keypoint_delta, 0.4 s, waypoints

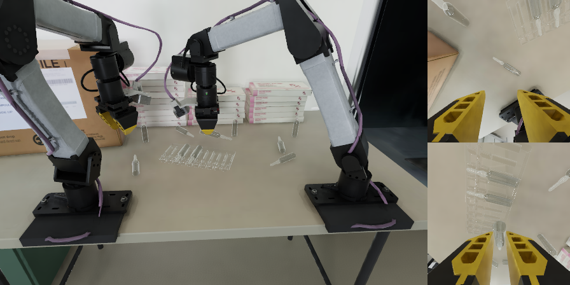R -17 320 682, 2 100 3, -1 -2 100, 17. L -253 288 622, 5 100 4, 78 -1 -63, 51. Camera 411, 0 47 88, 100 0 0

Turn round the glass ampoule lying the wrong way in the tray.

R499497498479499519515500472 L502515503453502475526499514
